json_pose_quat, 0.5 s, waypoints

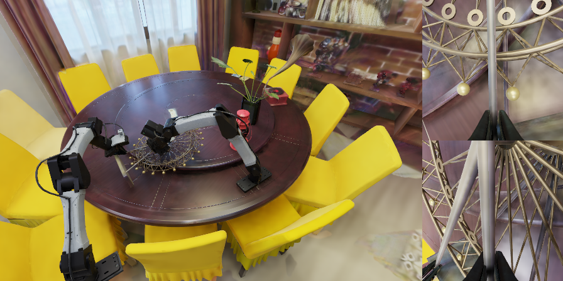R 372 -14 144, 59 20 -78, -72 -32 -62, 7. L 456 122 133, 1 -57 -82, -95 25 -19, 7. Camera -424 159 861, 63 -42 -65, -56 -83 0
{"right": {"position": [0.372, -0.014, 0.144], "rotation": [0.259, -0.787, 0.521, -0.204], "gripper": 0.007}, "left": {"position": [0.456, 0.122, 0.133], "rotation": [0.172, 0.560, -0.772, 0.247], "gripper": 0.007}}

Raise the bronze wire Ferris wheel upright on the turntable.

{"right": {"position": [0.378, -0.042, 0.260], "rotation": [0.214, -0.837, 0.406, -0.299], "gripper": 0.000}, "left": {"position": [0.443, 0.097, 0.210], "rotation": [0.166, 0.601, -0.710, 0.328], "gripper": 0.000}}
